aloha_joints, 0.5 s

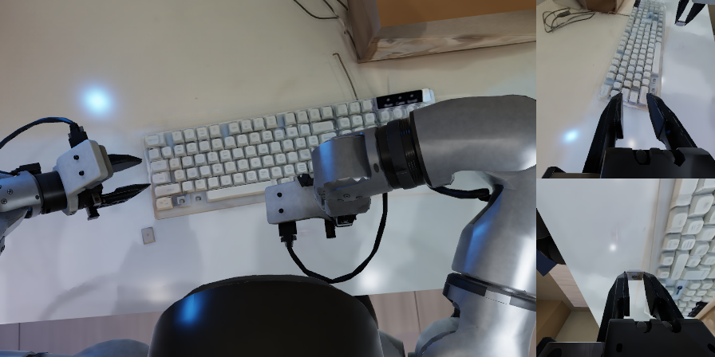R joints -103 -41 99 -27 96 69 -8, 179 -92 44, -2 -9 -100, 100 3 -2, 21. L joints -38 93 -66 2 -58 -19 -46, 241 177 65, 26 -77 -58, -95 -32 1, 32. Camera 105 7 689, 19 -1 -98, -7 -100 0
[-0.661, 1.624, -1.152, 0.033, -1.015, -0.333, -0.795, 0.40, -1.799, -0.714, 1.725, -0.464, 1.679, 1.196, -0.143, 0.26]

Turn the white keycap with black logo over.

[-0.661, 1.624, -1.152, 0.033, -1.015, -0.333, -0.795, 0.41, -1.404, -1.365, 1.770, -0.591, 0.814, 0.274, 0.441, 0.18]
